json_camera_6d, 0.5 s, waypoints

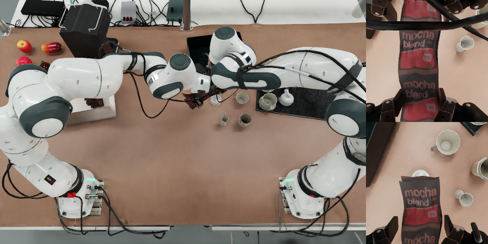R 147 -165 1142, 2 40 92, 57 75 -34, 73. L 52 -100 1123, 19 28 94, 57 75 -33, 57. Camera 1187, -1 -40 -92
{"right": {"position": [0.147, -0.165, 1.142], "rotation": [0.818, -0.534, 0.214, 0.575, 0.746, -0.337], "gripper": 0.073}, "left": {"position": [0.052, -0.100, 1.123], "rotation": [0.799, -0.601, 0.021, 0.572, 0.749, -0.335], "gripper": 0.057}}

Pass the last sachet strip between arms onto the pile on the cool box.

{"right": {"position": [0.174, -0.188, 1.132], "rotation": [0.812, -0.541, 0.221, 0.584, 0.740, -0.333], "gripper": 0.087}, "left": {"position": [0.011, -0.079, 1.112], "rotation": [0.788, -0.615, 0.033, 0.589, 0.737, -0.332], "gripper": 0.016}}
